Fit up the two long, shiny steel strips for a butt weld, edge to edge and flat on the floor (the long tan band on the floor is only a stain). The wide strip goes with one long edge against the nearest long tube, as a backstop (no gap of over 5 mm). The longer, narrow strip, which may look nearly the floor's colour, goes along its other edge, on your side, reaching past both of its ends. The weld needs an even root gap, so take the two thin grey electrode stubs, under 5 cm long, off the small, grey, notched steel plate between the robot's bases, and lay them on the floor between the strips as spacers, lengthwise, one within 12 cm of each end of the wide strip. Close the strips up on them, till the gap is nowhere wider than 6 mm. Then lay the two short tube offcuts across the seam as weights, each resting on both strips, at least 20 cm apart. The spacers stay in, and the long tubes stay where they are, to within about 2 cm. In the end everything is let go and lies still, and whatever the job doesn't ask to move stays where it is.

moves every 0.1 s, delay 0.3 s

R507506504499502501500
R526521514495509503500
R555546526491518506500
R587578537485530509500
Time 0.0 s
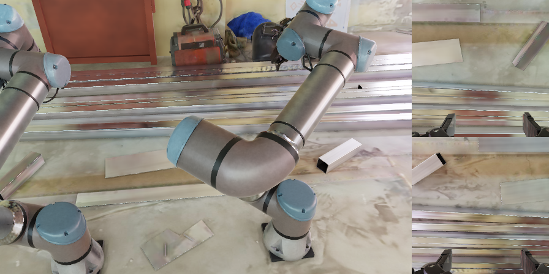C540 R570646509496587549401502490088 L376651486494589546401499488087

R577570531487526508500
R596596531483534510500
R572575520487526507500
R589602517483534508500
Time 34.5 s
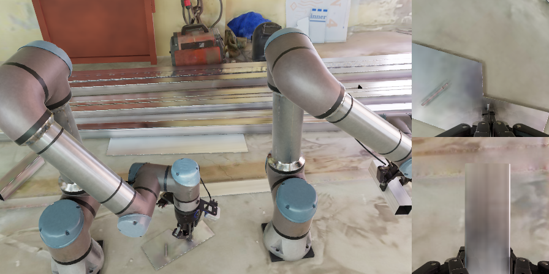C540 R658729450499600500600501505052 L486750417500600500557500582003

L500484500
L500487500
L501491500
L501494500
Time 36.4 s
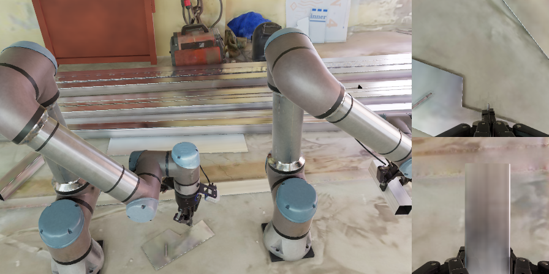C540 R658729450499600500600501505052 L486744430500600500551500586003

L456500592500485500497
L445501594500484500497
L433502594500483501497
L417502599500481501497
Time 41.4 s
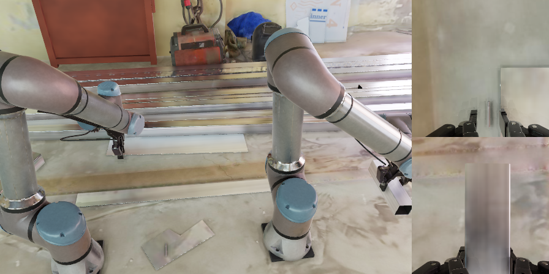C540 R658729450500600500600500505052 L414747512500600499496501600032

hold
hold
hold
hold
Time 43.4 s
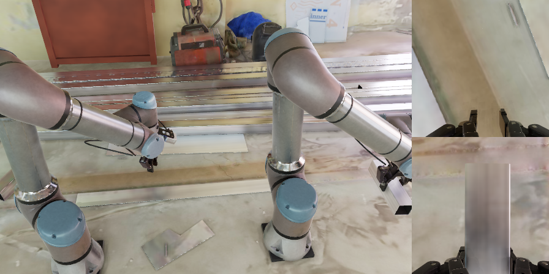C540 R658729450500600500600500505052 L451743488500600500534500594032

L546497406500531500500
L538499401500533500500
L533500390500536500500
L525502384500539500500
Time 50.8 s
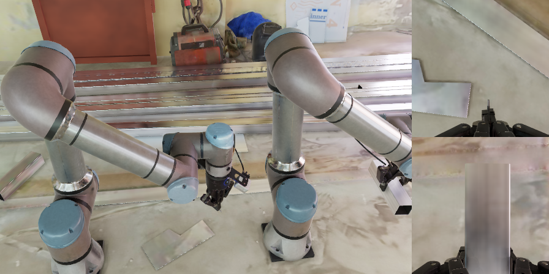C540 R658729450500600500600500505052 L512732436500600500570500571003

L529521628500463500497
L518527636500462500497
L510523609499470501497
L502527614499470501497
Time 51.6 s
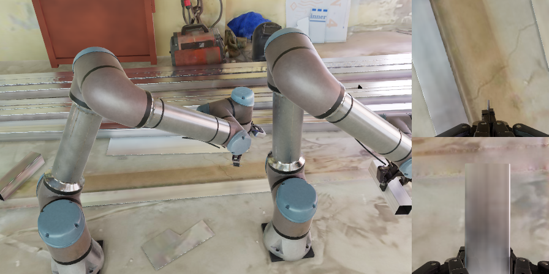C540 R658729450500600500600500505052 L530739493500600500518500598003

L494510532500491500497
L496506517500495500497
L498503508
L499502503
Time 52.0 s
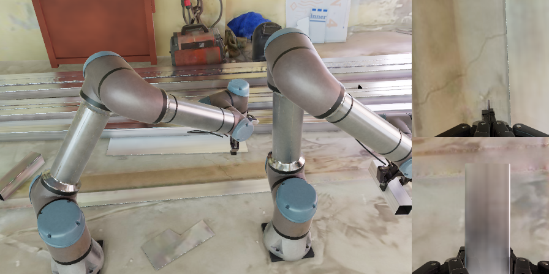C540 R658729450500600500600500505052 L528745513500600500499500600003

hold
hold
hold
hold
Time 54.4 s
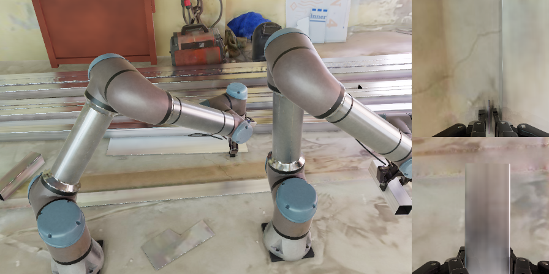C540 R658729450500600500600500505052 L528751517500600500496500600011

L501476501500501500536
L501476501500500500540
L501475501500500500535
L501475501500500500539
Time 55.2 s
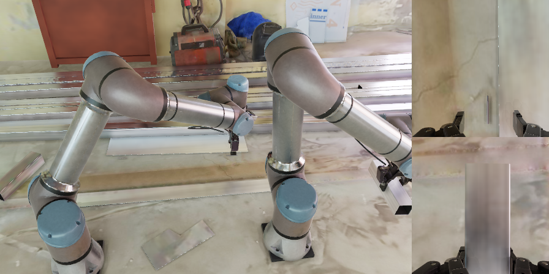C540 R658729450500600500600500505052 L527742517499600500497500600068

L501494500
L501495501
L501496501
L500497501
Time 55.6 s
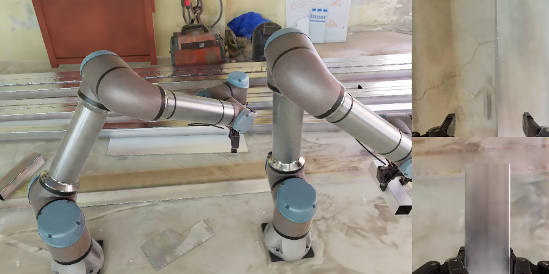C540 R658729450500600500600500505052 L528739517500600500497500600087

L500498500
L500498500
hold
hold
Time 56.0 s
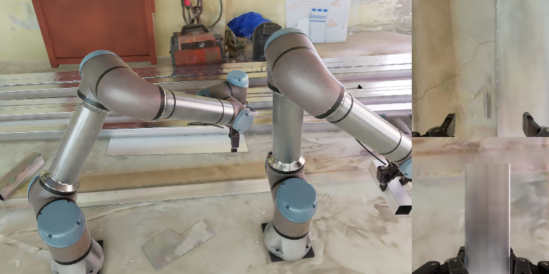C540 R658729450500600500600500505052 L528738517500600500497500600087

hold
hold
hold
L495501503500499501500
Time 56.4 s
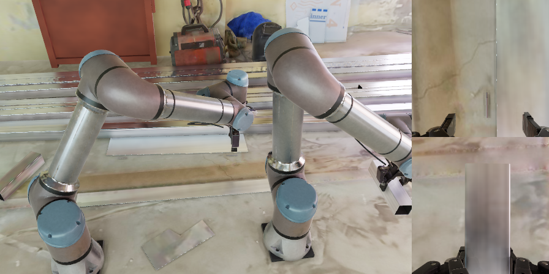C540 R658729450500600500600500505052 L528738517500600500497500600087

L479500513500497501500
L455499528500493501500
L423498544500488500500
L388498557500484500500
L404498547500486500500
L378497551500483500500
L352497550500479500500
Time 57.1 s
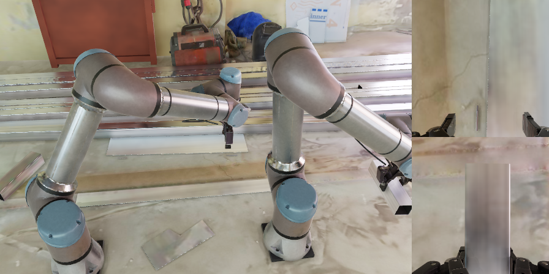C540 R658729450499600500600500505052 L518737523500600500491500600087

L376498539500483500500
L346498536500479500500
L384499523500484500500
L352498518500480500500
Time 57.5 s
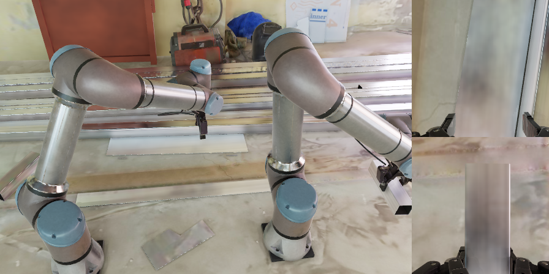C540 R658729450499600500600500505052 L490737536500600500477500597087

L386499510500484500500
L351499502500479500500
L385499498501484500500
L351500486501479500500
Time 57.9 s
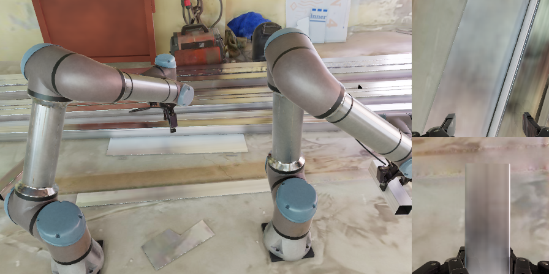C540 R658729450499600500600500505052 L458736544500600499463501593087

L385500486501484500500
L354501470500479500500
L388501473500484500500
L361501455500479500500
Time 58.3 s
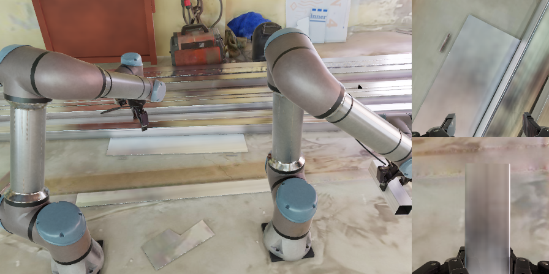C540 R658729450499600500600500505052 L426736545500600500449500586087

L395501462500483500500
L373502442500479500500
L404502453500484500500
L386503433500480500500
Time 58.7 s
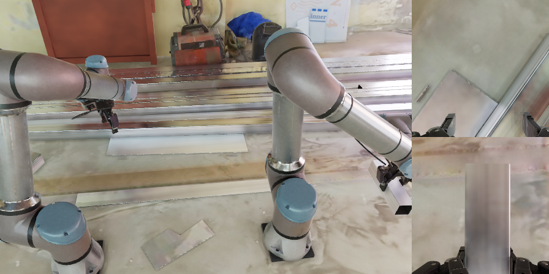C540 R658729450499600500600500505052 L395736539500600500436500577087

L415502447500485500500
L402503428500481500500
L397504413500479500500
L418503426500482500500
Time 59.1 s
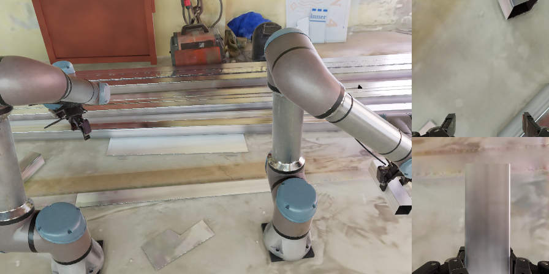C540 R658729450499600500600500505052 L368736527500600500425500566087

L418504416500481500500
L426505414500481500500
L433505414500482500500
L444505421500484500500
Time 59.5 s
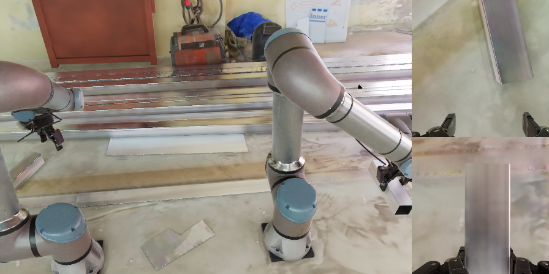C540 R658729450500600500600500505052 L345737510500600500416500553087

L459504438500488500500
L474503459500492500500
L486502476500495500500
L493501487
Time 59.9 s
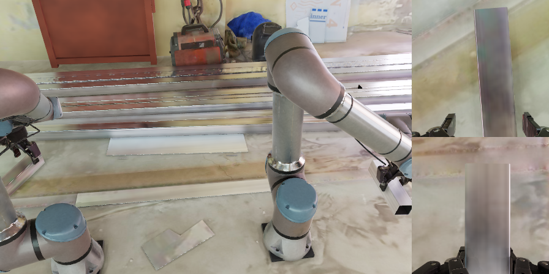C540 R658729450499600500600500505052 L328738491500600500409500540087

L497501494
L498500497
hold
hold
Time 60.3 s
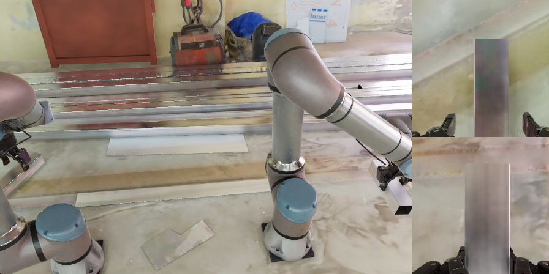C540 R658729450499600500600500505052 L323738483500600500407500536087

hold
hold
hold
hold
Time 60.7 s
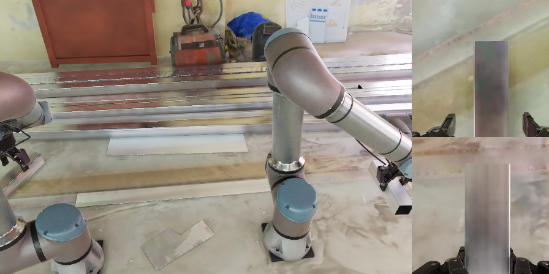C540 R658729450500600500600500505052 L323738483500600500406500535087

L498505500500499500500
L496510500500498500500
L496510499
L497514499500498500493
L498515499500499500493
L499515499500499500493
L500515500500500500487
L500515500500500500493
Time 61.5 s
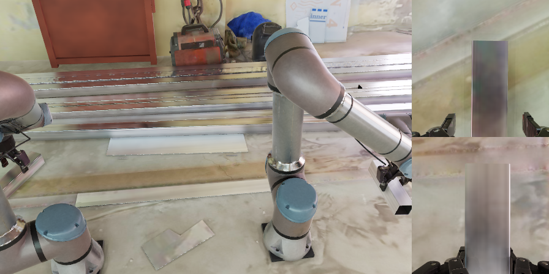C540 R658729450500600500600500505052 L322740483500600500406500534087

L500515500500500500494
L500512500500500500494
L500511500
L500510500
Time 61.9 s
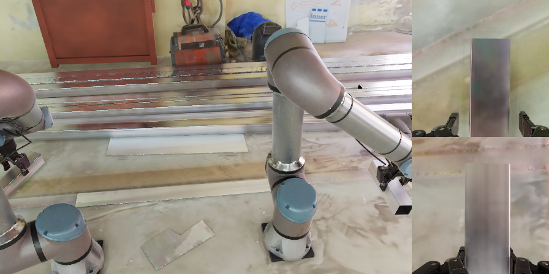C540 R658729450500600500600500505052 L322744483500600500406500533077

L500507500499500500460
L501505500499500500460
L501503500499500500460
hold
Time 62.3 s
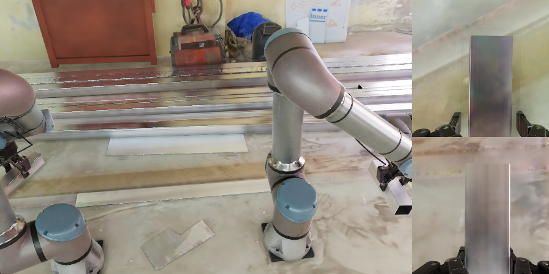C540 R658729450500600500600500505052 L322746483500600500406500533074

L501501500500500500460
L501500500500500500460
L501500500500500500460
L501500500500500500460
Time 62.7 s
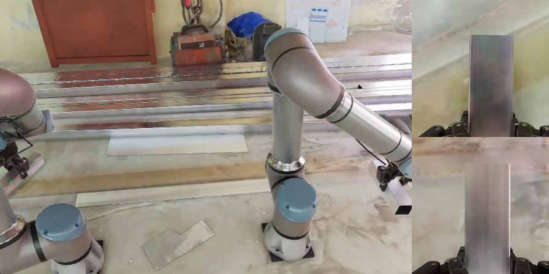C540 R658729450500600500600500505052 L322747483500600500406500533052

L501495500
L500490500
L500485500
L500481500
L499484501
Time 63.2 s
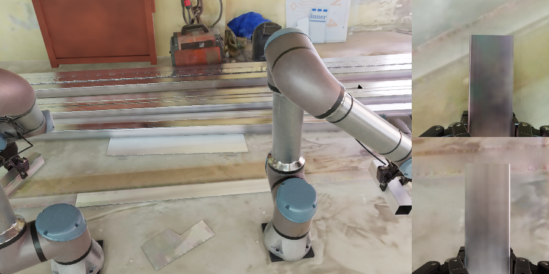C540 R658729450500600500600500505052 L322747483500600500406500533052

L499488501
L499493501
L499496501
L499497501
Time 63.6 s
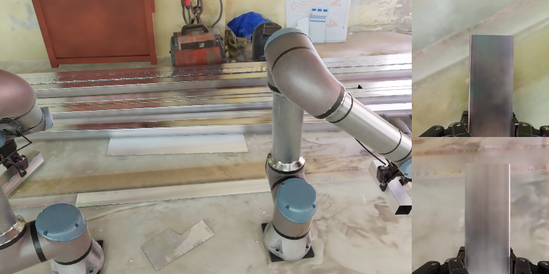C540 R658729450500600500600500505052 L322743482500600500406500533052

L499498501
hold
hold
hold
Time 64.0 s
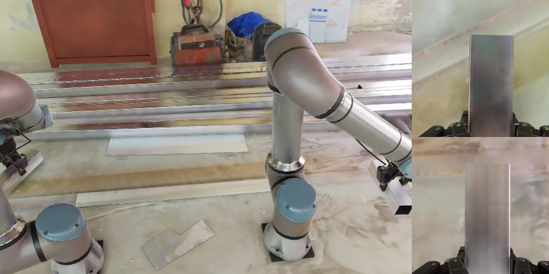C540 R658729450500600500600500505052 L322742483500600500406500533052

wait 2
L502501501500501500490
L506501504500504500490
L512500508500508500490
L520500514500514500490
L529500519500520499490
L538499524500527499490
L548499528500533499490
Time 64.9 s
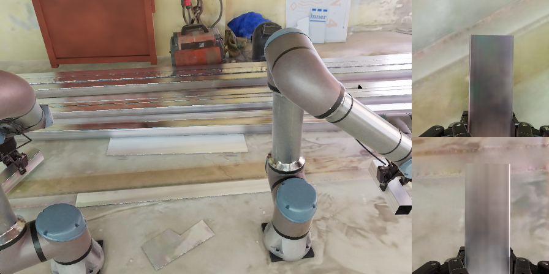C540 R658729450500600500600500505052 L323742484500600500407500536052

L557499531500539500490
L566499533500544500490
L574499534500549500490
L582499534500554500490
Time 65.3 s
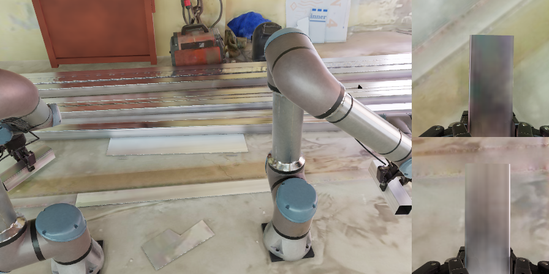C540 R658729450500600500600500505052 L331741489500600500416500554052

L589498533500558500490
L596498530500562500490
L602498526500565500490
L608498521500568500490
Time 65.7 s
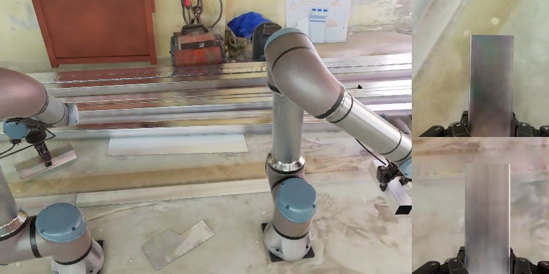C540 R658729450500600500600500505052 L348741497500600500443500582052

L612498514500571500490
L615499508500573500490
L617499500500575500490
L618499493500577500490
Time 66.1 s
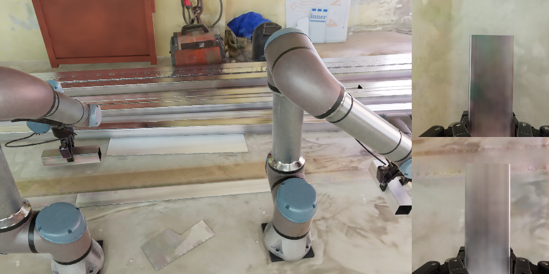C540 R658729450500600500600500505052 L372740503500600500493500600052

L618499485500578500490
L616499478500578500490
L614499471500578500490
L610499464500578500490
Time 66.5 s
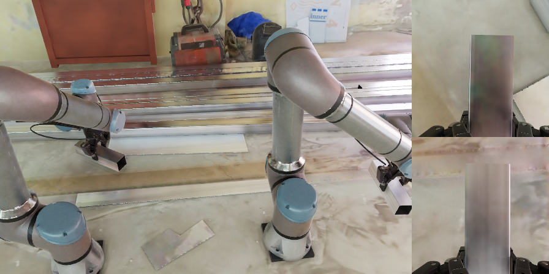C540 R658729450500600500600500505052 L400740504500600500552500585052

L606499458500577500490
L601499452500576500490
L595500447500575500490
L588500443500573500490
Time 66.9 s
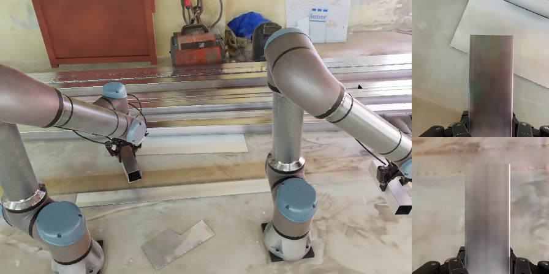C540 R658729450500600500600500505052 L427740498500600500593500536052

L581500441500570500490
L574500439500567500490
L566500439500564500490
L559501440500561500490
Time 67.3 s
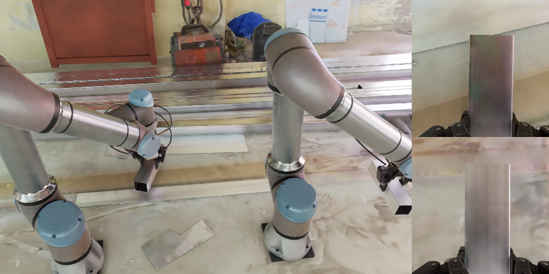C540 R658729450500600500600500505052 L450739486500600500597500474052

L552501441500557500490
L545501444500552500490
L539501448500548500490
L533501452500542500490
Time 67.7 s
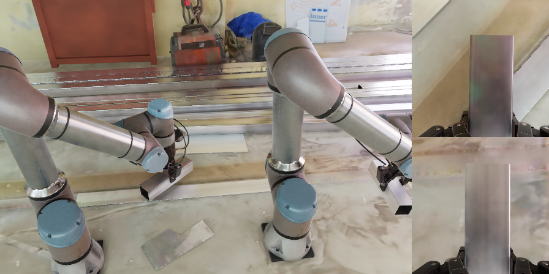C540 R658729450500600500600500505052 L467739471500600500569500428052

L527501458500537500490
L522501464500531500490
L516501471500524500490
L511501479500517500490
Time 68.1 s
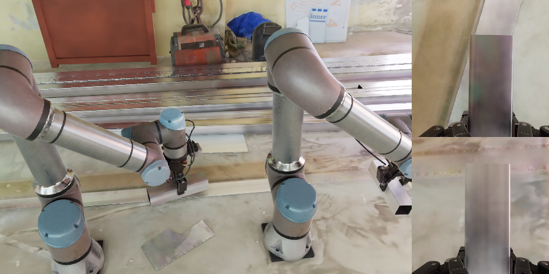C540 R658729450500600500600500505052 L476739458500600500535500406052

L507501486500511500490
L504500492500506500490
L502500496500503500490
L501500498
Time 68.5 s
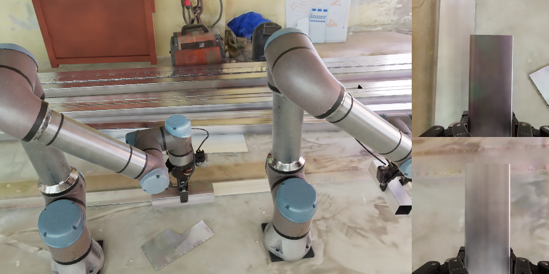C540 R658729450500600500600500505052 L481739451500600500514500401052

L500501498
hold
hold
hold
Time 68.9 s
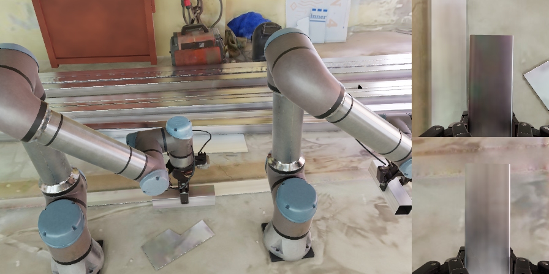C540 R658729450500600500600500505052 L481739450500600500510500401052

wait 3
L500505502
L500510504
L499515505
L499518506
L499517505
L499515504
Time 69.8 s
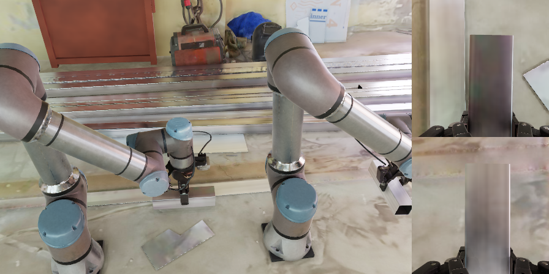C540 R658729450500600500600500505052 L481740450500600500510500401052

L499512503
L499510502
L499507501500500501514
L498505501500500501505
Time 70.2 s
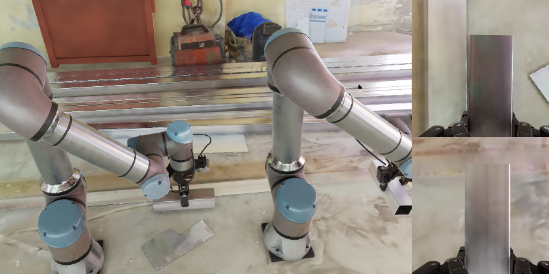C540 R658729450500600500600500505052 L481744451500600500510500401052

L499503500500500500505
L499502500500500500505
L499501502
L499501503
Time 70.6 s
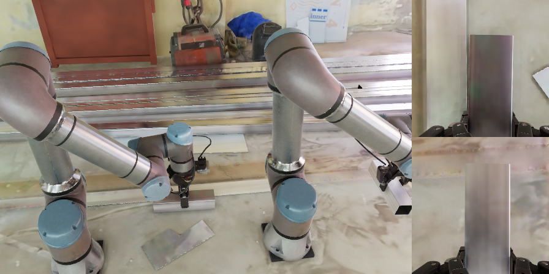C540 R658729450500600500600500505052 L481746451500600500510500401053

L499501507
L499501510
L499500514
L498500517
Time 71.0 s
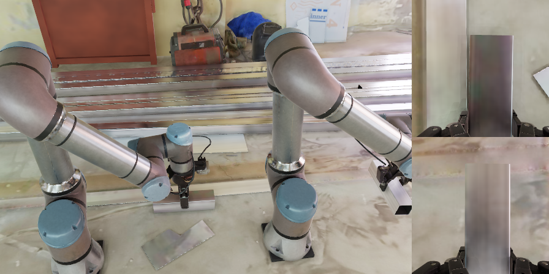C540 R658729450500600500600500505052 L481746451500600500510500401056

L498500520
L497501522
L497501523
L497501524
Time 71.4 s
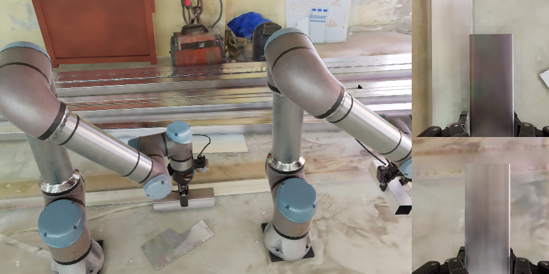C540 R658729450500600500600500505052 L481746454500600500510500401056

L497501524500501500500
L497501525
L497500525
L498500525
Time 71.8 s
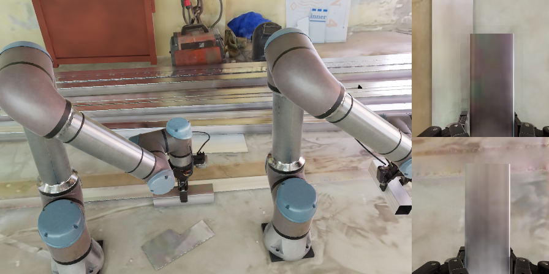C540 R658729450500600500600500505052 L480747459500600500510500401056

L498500525500501500500
L497500524
L497500524
L497500524500501500500
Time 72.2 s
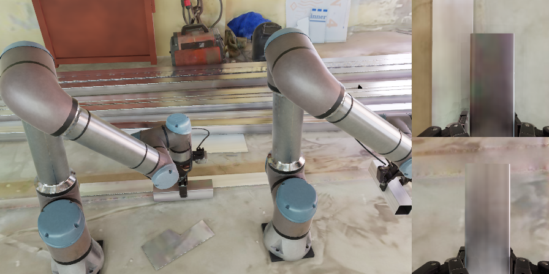C540 R658729450500600500600500505052 L480747465500600500509500400057

L497500524
L497500524500502500500
L497500524
L497500525
